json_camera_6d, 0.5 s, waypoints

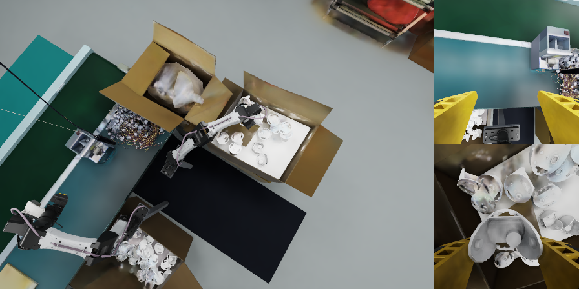R 186 -169 1236, 21 -4 98, 61 79 -10, 81. L -781 300 926, -37 -22 90, 49 -87 -1, 94. Camera 1267, 0 -16 -99
{"right": {"position": [0.186, -0.169, 1.236], "rotation": [0.767, -0.613, -0.190, 0.607, 0.789, -0.095], "gripper": 0.081}, "left": {"position": [-0.781, 0.300, 0.926], "rotation": [-0.790, -0.433, -0.434, 0.486, -0.874, -0.012], "gripper": 0.094}}

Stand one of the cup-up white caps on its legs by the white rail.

{"right": {"position": [0.097, -0.179, 1.045], "rotation": [0.699, -0.527, -0.483, 0.585, 0.810, -0.037], "gripper": 0.075}, "left": {"position": [-0.761, 0.243, 0.925], "rotation": [-0.860, -0.239, -0.452, 0.415, -0.842, -0.344], "gripper": 0.094}}
